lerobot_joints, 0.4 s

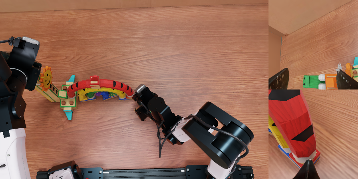R joints 44 108 25 54 2 1, 299 23 44, 67 57 -47, 65 -76 1, 0. L joints 15 65 77 -48 0 38, 316 333 355, 79 21 -57, -14 -85 -51, 55. Camera 19 24 908, 34 1 -94, -2 -100 -1
{"right_j1.pos": 43.7, "right_j2.pos": 108.2, "right_j3.pos": 25.2, "right_j4.pos": 54.5, "right_j5.pos": 2.4, "right_j6.pos": 1.1, "right_grip.pos": 0, "left_j1.pos": 14.7, "left_j2.pos": 64.5, "left_j3.pos": 77.0, "left_j4.pos": -47.9, "left_j5.pos": -0.2, "left_j6.pos": 37.9, "left_grip.pos": 60}

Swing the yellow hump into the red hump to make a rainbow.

{"right_j1.pos": 43.7, "right_j2.pos": 108.1, "right_j3.pos": 26.9, "right_j4.pos": 54.2, "right_j5.pos": 1.3, "right_j6.pos": 0.7, "right_grip.pos": 0, "left_j1.pos": 14.7, "left_j2.pos": 64.5, "left_j3.pos": 77.0, "left_j4.pos": -47.9, "left_j5.pos": -0.2, "left_j6.pos": 37.9, "left_grip.pos": 60}
